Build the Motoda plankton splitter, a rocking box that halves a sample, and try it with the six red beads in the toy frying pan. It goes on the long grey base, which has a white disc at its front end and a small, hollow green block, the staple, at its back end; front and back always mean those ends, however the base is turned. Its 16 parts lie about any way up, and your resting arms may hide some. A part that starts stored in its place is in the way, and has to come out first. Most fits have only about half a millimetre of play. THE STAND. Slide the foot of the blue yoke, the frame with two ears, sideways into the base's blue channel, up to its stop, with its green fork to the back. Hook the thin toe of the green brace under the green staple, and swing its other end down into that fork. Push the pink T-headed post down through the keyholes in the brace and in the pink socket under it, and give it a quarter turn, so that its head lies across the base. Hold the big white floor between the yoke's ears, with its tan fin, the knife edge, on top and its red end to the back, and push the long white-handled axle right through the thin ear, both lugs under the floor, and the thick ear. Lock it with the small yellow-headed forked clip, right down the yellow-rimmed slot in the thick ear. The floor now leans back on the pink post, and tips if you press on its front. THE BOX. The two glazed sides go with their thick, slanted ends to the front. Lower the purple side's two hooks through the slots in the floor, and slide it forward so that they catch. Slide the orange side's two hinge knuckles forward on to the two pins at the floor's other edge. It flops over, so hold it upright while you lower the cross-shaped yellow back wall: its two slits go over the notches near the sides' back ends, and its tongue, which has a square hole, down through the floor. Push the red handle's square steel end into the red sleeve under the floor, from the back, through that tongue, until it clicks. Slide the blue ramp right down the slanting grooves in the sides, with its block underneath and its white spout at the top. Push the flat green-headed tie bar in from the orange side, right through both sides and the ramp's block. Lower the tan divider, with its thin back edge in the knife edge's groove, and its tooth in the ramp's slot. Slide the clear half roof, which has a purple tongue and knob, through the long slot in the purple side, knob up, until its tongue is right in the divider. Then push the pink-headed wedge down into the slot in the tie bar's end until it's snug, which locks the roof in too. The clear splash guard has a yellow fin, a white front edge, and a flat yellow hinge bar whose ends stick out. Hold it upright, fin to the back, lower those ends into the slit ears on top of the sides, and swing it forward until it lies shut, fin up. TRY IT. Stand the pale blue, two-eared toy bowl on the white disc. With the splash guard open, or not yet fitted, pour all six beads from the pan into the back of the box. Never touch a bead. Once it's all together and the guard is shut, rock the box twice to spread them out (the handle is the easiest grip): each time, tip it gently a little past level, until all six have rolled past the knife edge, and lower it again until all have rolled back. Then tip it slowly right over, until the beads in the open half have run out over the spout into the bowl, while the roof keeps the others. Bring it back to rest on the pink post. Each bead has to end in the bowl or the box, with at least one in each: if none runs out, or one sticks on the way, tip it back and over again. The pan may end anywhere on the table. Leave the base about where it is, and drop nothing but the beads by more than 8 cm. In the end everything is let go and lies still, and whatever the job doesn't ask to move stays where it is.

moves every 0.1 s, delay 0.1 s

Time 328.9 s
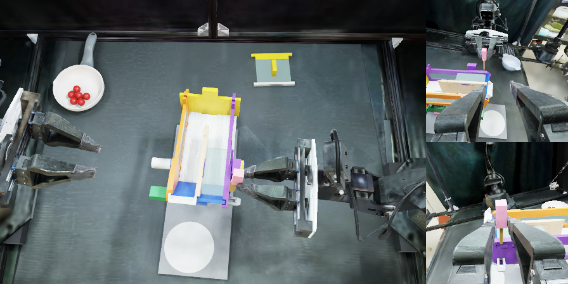C570 R506654289401495511510518598012 L458630290596528492498478402029

R502517497501499496490 L469538527516495517500
R503513498501499496490 L478527519510496512500
R503512499501499496490 L485519514506497509500
R503512499501499496490 L493511508502498505500
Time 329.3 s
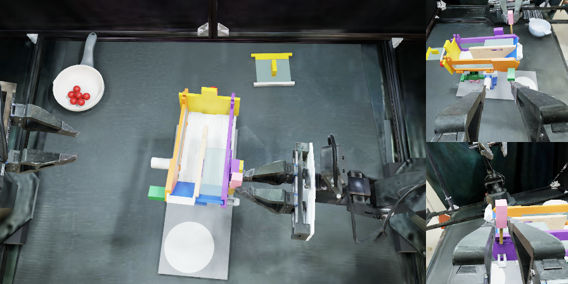C570 R506655288401495510509518598012 L447642299589544504505499400029

R503512499501499497490 L499506504500499503500
R503511500 L502504501
R501506501 L503503500
L503503499
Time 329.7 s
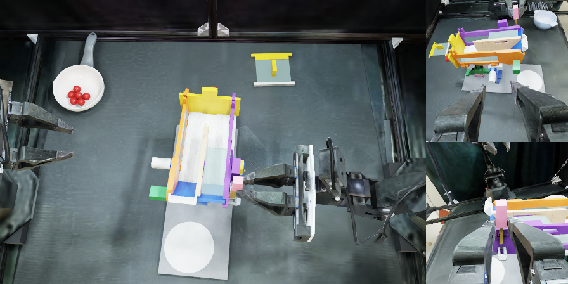C570 R506658288400498509509517598012 L445643300588547506505502400029

L503502499
L503502500
L502501499
hold
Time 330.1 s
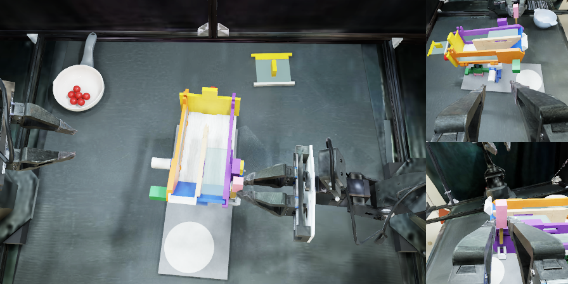C570 R506659288400498509509517598012 L446644300588548505505501400029

hold
hold
hold
R500503501
R499507500
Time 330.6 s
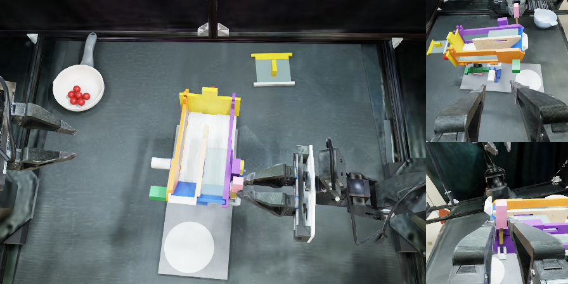C570 R506659288400498509509517598012 L446644300588548505506500400029

R500510500500501499490
R500511500
R500506500
R500503498
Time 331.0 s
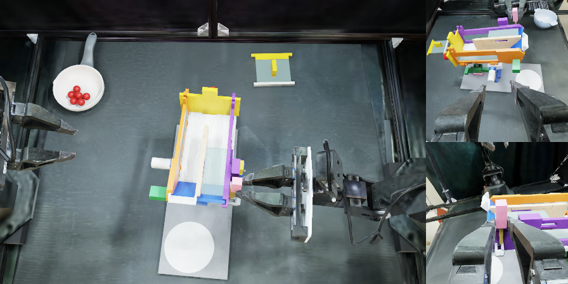C570 R506661288401499510510517598012 L446644300588548505506500400029

R501501497
R501501497
R501501497
R500500497
R500500498
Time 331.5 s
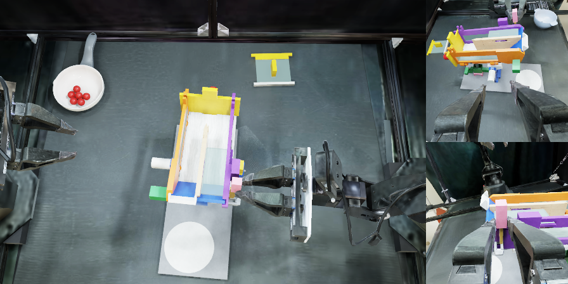C570 R506662288401499511510517598012 L446644300588548506506500400029

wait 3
R500500499
R500501498
hold
hold
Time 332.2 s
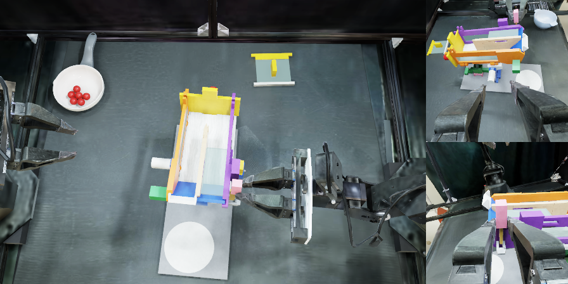C570 R506662287401499510510517598013 L446644300588548506506500400029

hold
hold
R500502500
R500504500
R500506499
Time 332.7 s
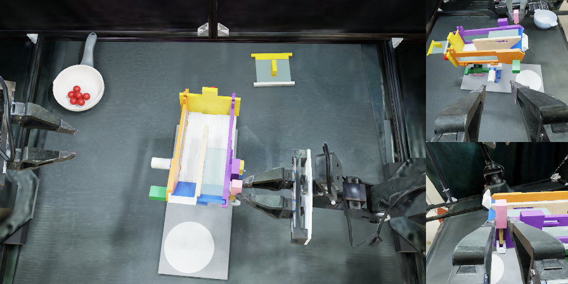C570 R506662287401499510510517598013 L446644300588548506506500400029

R500506499
R499506498
R499507497
R499508497
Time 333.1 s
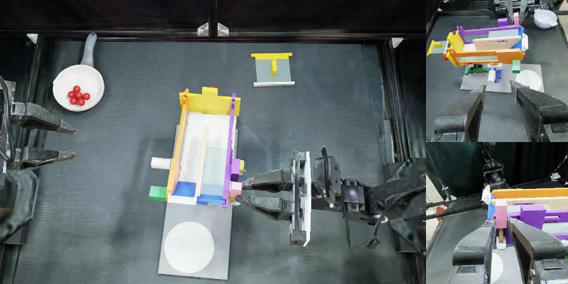C570 R506665287401499510510516598013 L446644300588548506506500400029

R499508497
R499507498
R500507498
R500507498500499500490
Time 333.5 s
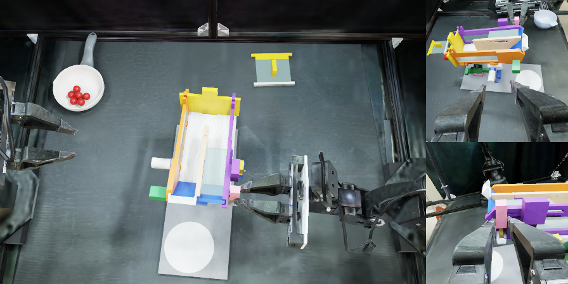C570 R506667286401499510510515598013 L446644300588548506506500400029

R500506498501499500490
R499505499502500500490
R500505500
R500504499
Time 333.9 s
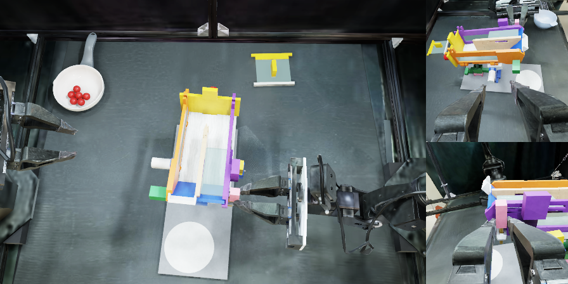C570 R506669286401498510510514598013 L446644300588548506506500400029

R500505499
R500503499
R500503500
R500501501
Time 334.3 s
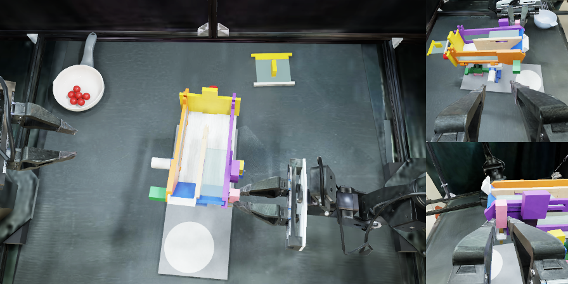C570 R505669286401498510510514599013 L446644300588548506506500400029

hold
R500501502
R500501502
R500501502
R500501502
R500501502
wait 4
R500500501499501500514
R500500501499501500513
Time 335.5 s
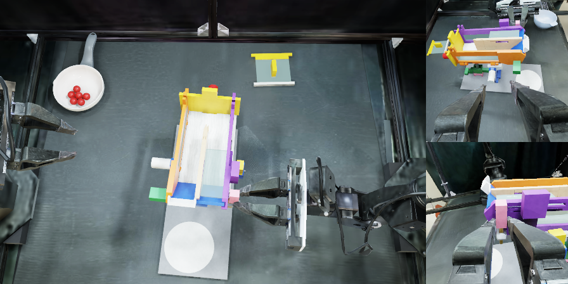C570 R505670286400499510509513599013 L446644300588548506506500400029

R500499501500500500510
hold
hold
hold
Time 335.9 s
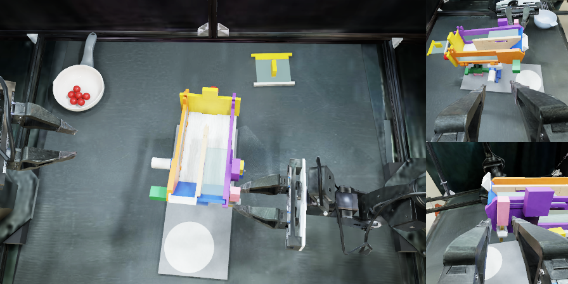C570 R505670286400500510510513599024 L446644300588548506506500400029

R500496501
R500493501500501502500
R509493499
R517495497
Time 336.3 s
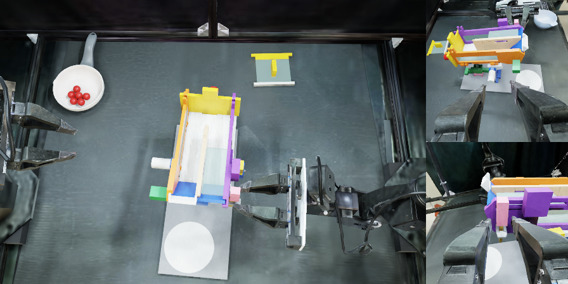C570 R506670286401499511510514598024 L446644300588548506506500400029

R523495494
R526495492500500501500
R517488490499502503500
R507482488499504504500
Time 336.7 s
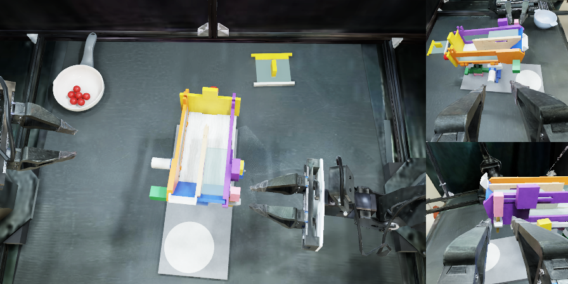C570 R513669286401498513512514598024 L446644300588548506506500400029

R502482485499506503500
R500483484498508502500
R500486480498509500500
R500491478498510498500
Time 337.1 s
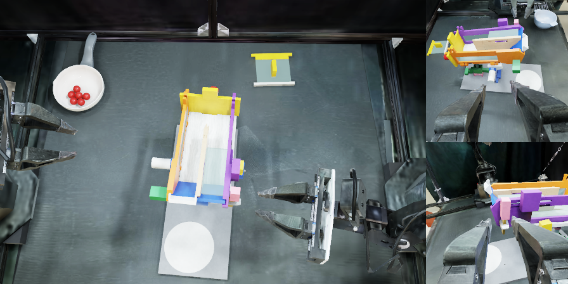C570 R515665282402497521521514597024 L446644300588548506506500400029

R504496470496511494500
R507501463495512491500
R517511448495512483500
R526521438494512477500
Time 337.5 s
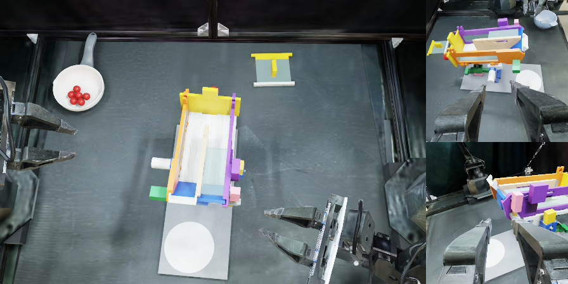C570 R517665273407507536537513592024 L446644300588548506506500400029

R536528432494508474500
R542530433494505473500
R547530437495501473500
R550529439495499473500
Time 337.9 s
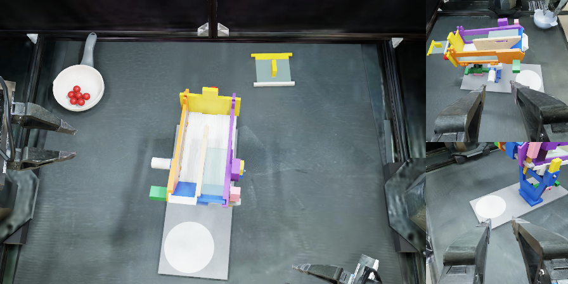C570 R530675253418537544549504587024 L446644300588548506506500400029

R555528441496496473500
R558526443496494474500
R560524446496493474500
R562523450497492475500
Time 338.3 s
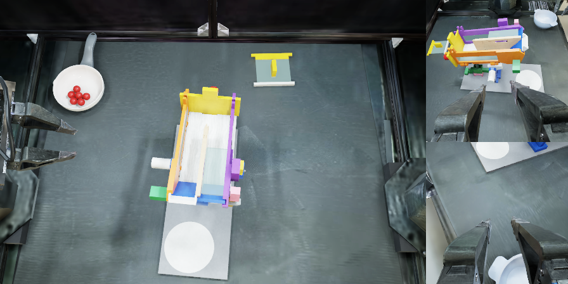C570 R549686234434564540546491588024 L446644300588548506506500400029

R558521457497491477500
R554519462497491479500
R541519472498493484500
R532519480498493487500
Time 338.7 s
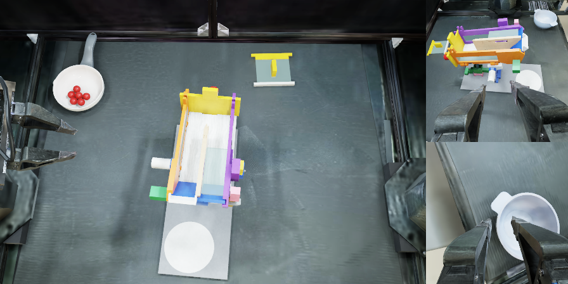C570 R568694222452581535535481592024 L446644300588548506506500400029

R516519491499496493500
R505518500500498497500
R500512503
R499506501
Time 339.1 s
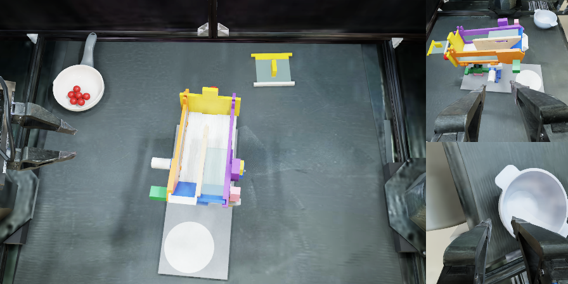C570 R574700220458585533530479593024 L446644300588548506506500400029

R499502499
R499501498
hold
R498500499
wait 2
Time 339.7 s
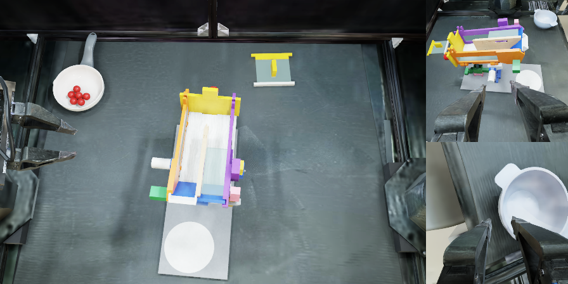C570 R574701220458585533529479593024 L446644300588548506506500400029

hold
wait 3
R498505502
R496509505499499501500
R493514507
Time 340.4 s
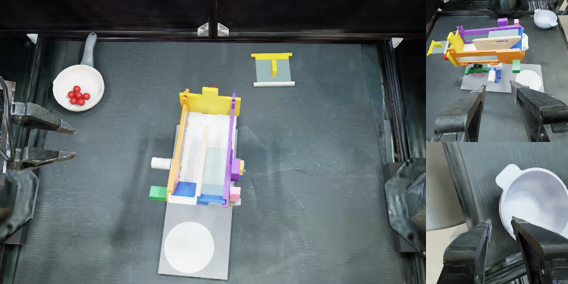C570 R573702221457585532529479593024 L446644300588548506506500400029

R492516507
R492515507
R493513506
R496509504
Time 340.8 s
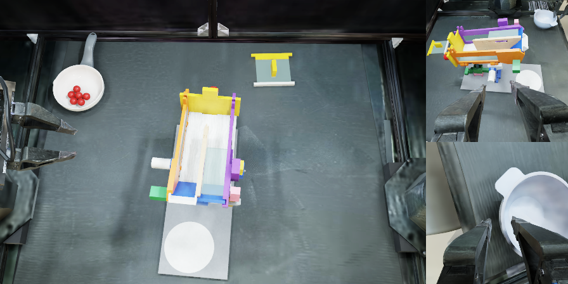C570 R571707223457585531529480594024 L446644300588548506506500400029

R498504502
hold
hold
hold
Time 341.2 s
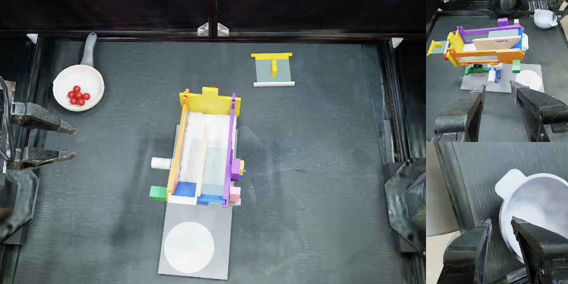C570 R570708223457585531528480594024 L446644300588548506506500400029

R499501501501500500476
R500500500500500500476
R500500500500500500489
hold
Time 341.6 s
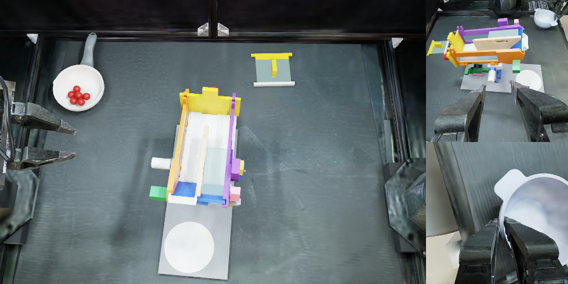C570 R570708224457584531528480594005 L446644300588548506506500400029

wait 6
R500496495499500500497
R500491490497500500497
R500484491
R500477492
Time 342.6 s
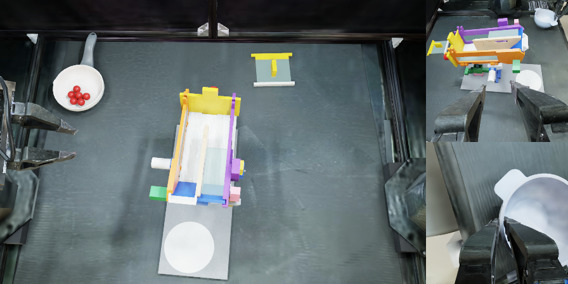C570 R570708223457585531529480594004 L446644300588548506506500400029

R495474495
R491474497498500500497
R476478501497502501497
R462479504496503502497
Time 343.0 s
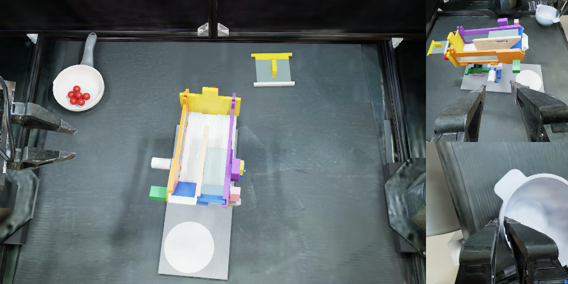C570 R568702224458585532529479593004 L446644300588548506506500400029

R445483511497505502497
R435486516498506502497
R428487519498507502497
R426489521498507502497
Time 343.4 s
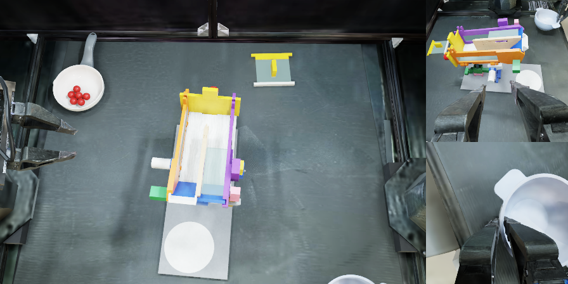C570 R551699230460585534536480591004 L446644300588548506506500400029

R425490521498507502497
R425490521498507503497
R426491521498507503497
R426492521498507502497
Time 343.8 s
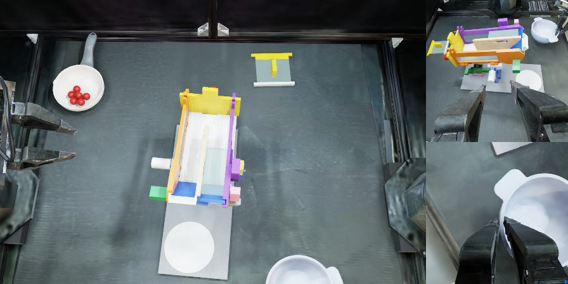C570 R526697239463585537545481587004 L446644300588548506506500400029

R427492522498507502497
R427492523499508502497
R429493523499508502497
R430493522498508502497
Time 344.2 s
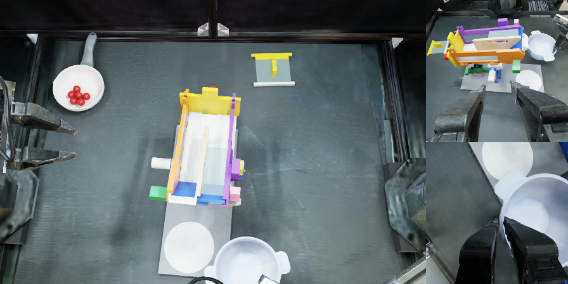C570 R502697248467585540553482583004 L446644300588548506506500400029

R438494519498507502497
R445494516498506502497
R458495510499503503497
R467495507499502503497
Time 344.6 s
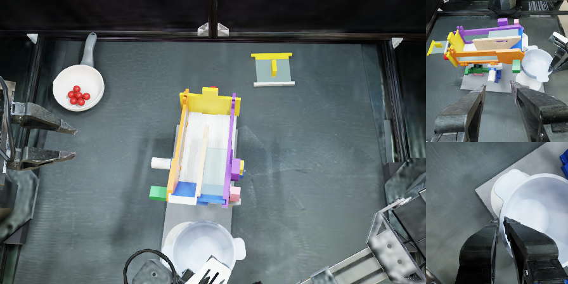C570 R482699256471586543561482578004 L446644300588548506506500400029

R480501506500501503497
R488506506500501503497
R492501504
R495495502
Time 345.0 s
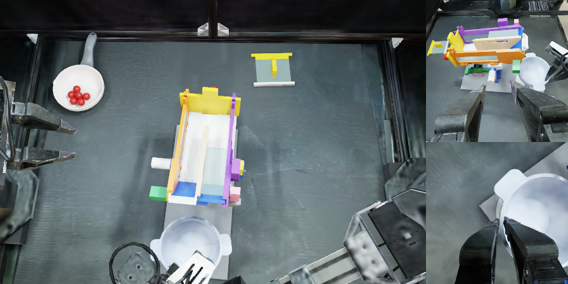C570 R477703259471585544562482576004 L446644300588548506506500400029

R496492500
R497493500
R497492499
R497492500
R497492499
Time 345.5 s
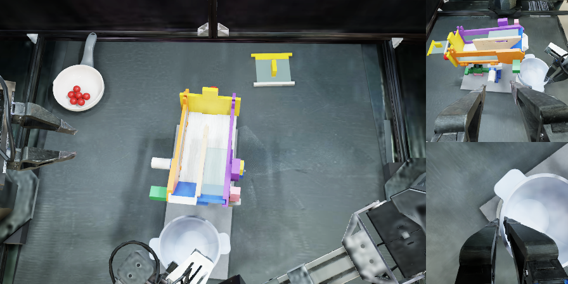C570 R476704259471585544562482576004 L446644300588548506506500400029

R498493499
R498493499
R498493500
R499494500
R499494499
R499495500
R499497500
R500498499
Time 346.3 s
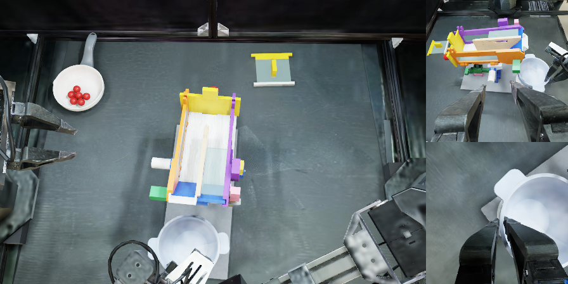C570 R476703259470585544562483576004 L446644300588548506506500400029

hold
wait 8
R500498500
R499495500
R498499501499500501497
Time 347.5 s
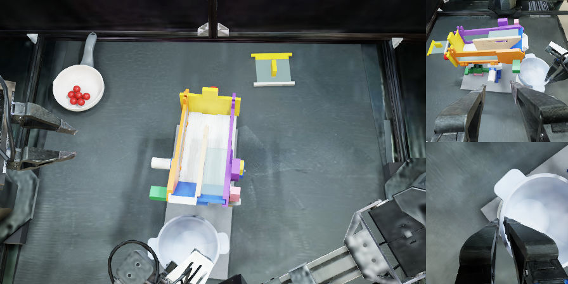C570 R476702259470585544562483576004 L446644300588548506506500400029

R497503502498500502497
R498506502
R500509504500500499497
R501510504
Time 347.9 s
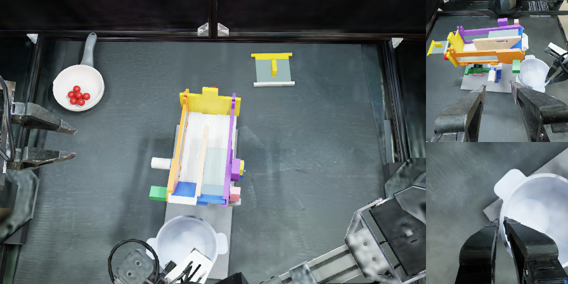C570 R475703259468585542563486577004 L446644300588548506506500400029

R501513503
R501516503
R501517503
R502517503
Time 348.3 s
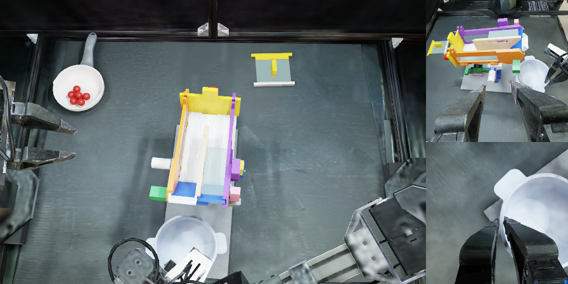C570 R474703259468585542563486577004 L446644300588548506506500400029

R502516503501500498497
R503515503
R503514503
R502513504
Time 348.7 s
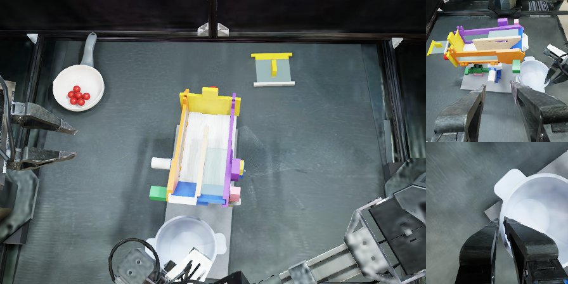C570 R474704259467585541563487577004 L446644300588548506506500400029

R502512504
R503511503
R502508501
R501505501
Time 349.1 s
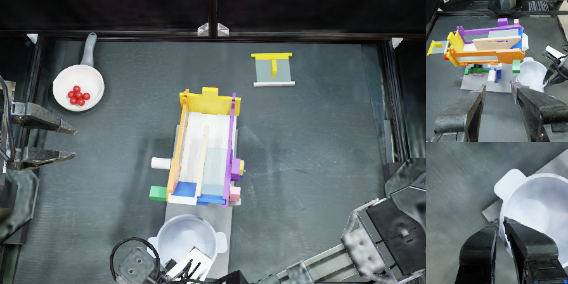C570 R475706260468585542563485577004 L446644300588548506506500400029

R500502500
R501503501
R501503501
R500502499
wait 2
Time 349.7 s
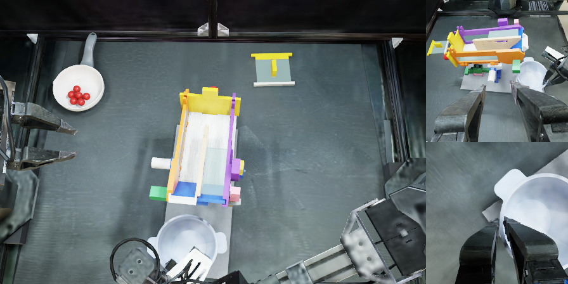C570 R475707260468585542562485577004 L446644300588548506506500400029

hold
R501502500
hold
R500498495500499500497
R498494490500497501497
R497491489
R496488490
R497486489
R497482488498499503497
